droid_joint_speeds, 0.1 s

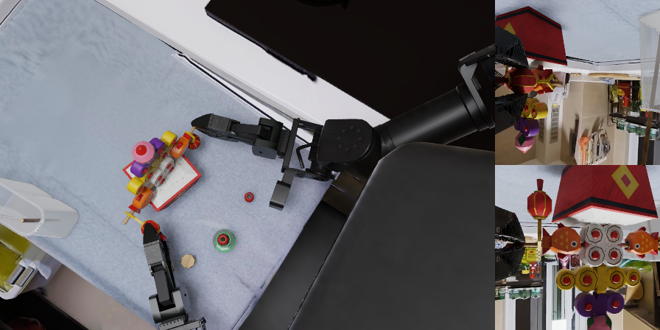R joints 4 -39 55 -94 53 28 -38, 406 -145 123, 95 33 -3, 3 1 100, 3. L joints 19 22 -16 -88 92 20 -33, 360 67 119, 77 -64 0, 1 1 100, 29. Camera 176 27 926, 12 -19 -97, -84 -55 0

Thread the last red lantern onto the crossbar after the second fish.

[0.00, 0.00, 0.00, 0.00, 0.00, 0.00, 0.00, 1.00, -0.01, -0.05, -0.03, 0.00, -0.04, -0.04, 0.03, 1.00]
